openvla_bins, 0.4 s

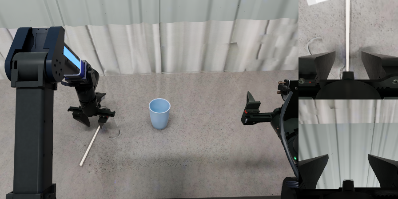R 294 -10 544, -3 -64 77, -100 3 -1, 84. L -207 101 829, 2 74 68, -98 -12 15, 50. Camera 664, -3 -74 -68

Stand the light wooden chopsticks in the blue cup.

128 128 128 128 128 128 255 128 128 128 128 128 128 153
